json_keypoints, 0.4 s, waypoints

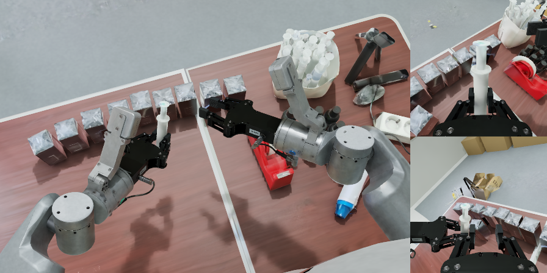R 431 -50 287, 68 68 -26, 55 -71 -44, 31. L 429 57 224, 56 -63 -53, -68 -72 14, 18. Camera 144 56 1012, 31 -10 -94, -31 -95 0
{"right": {"points": [349.2, -132.0, 317.6, 417.5, -32.1, 297.7, 445.1, -68.2, 275.4]}, "left": {"points": [361.2, 132.6, 287.5, 416.0, 43.1, 226.3, 441.4, 70.1, 221.0]}}

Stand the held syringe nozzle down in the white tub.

{"right": {"points": [348.1, -124.4, 320.8, 414.0, -22.3, 303.4, 442.8, -58.2, 279.3]}, "left": {"points": [362.5, 118.1, 286.0, 423.8, 31.7, 228.5, 440.6, 47.5, 227.3]}}
